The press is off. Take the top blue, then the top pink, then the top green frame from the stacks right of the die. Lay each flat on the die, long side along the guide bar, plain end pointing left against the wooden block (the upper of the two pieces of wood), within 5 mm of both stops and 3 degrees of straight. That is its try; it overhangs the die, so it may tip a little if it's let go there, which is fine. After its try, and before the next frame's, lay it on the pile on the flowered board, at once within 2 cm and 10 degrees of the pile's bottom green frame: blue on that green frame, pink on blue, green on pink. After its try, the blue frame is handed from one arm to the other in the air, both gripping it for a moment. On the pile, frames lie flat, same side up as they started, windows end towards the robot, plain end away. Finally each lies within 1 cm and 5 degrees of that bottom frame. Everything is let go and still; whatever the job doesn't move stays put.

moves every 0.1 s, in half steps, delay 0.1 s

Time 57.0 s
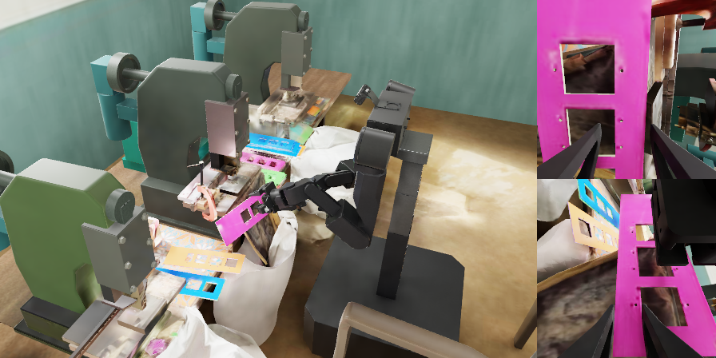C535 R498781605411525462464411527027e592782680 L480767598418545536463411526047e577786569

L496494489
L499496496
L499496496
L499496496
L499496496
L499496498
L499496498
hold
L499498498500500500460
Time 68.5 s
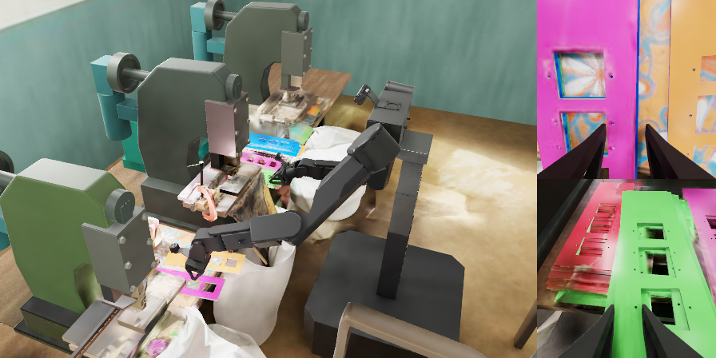C535 R496804685419554521527503596027e612785682 L431812546478598504522501598038e514739529

L500498494
L502500493
L500500494
L500498494
L502500493
L500500496
hold
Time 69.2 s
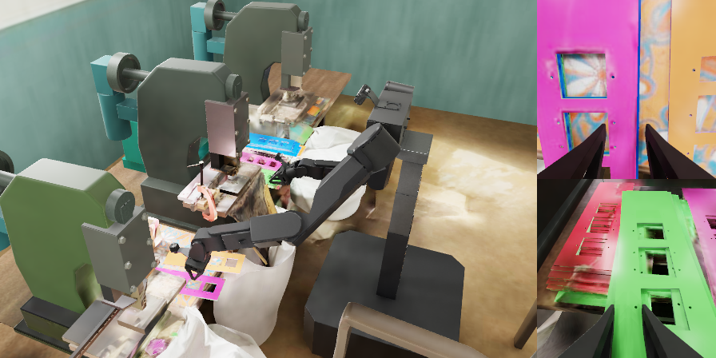C535 R496804685419554521527503596027e612785682 L431812546478597504522501598038e514738529

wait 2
R510480498 L503488501
R520458497 L504474500
R549432516501488504490 L509450501
R574414536503476507490 L515438501501500504500
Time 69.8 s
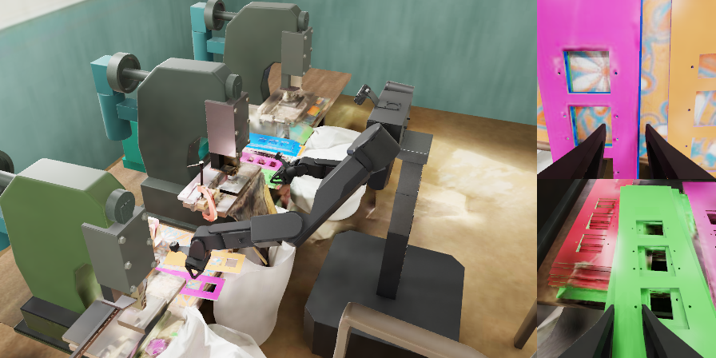C535 R497804685421558520527504596027e612785682 L432810545479598503522502598038e515738528

R577414561509476512490 L519444504501500508500
R560416561508480516490 L521454511504500509500
R552426540505478513490 L528464513503500507500
R536444522504486511490 L519476510
